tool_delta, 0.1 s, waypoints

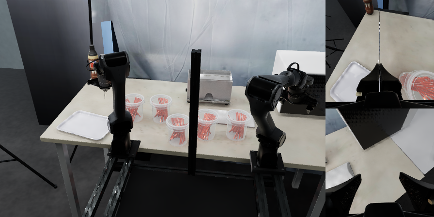R 574 644 1089, 38 81 44, 76 0 -65, 100. L -292 685 1327, -15 80 59, 99 8 14, 1. Camera 836, 0 52 86, 100 0 0

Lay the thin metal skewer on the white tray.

R500500500500500499500 L465488500504499490499
